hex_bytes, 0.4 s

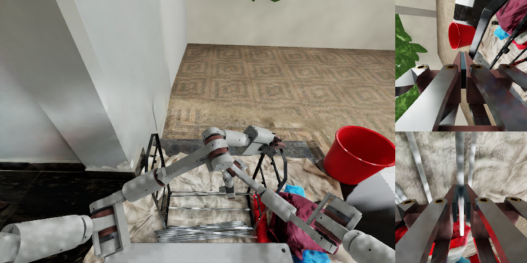R 181 958 477, 21 95 23, -1 -23 97, 8. L 282 486 419, 79 51 34, -47 86 -19, 0. Base. Camera 1045, 0 71 71, 100 0 0

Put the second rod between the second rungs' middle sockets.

8158186DF79E83780AFFF800800800800800800FFF800800800
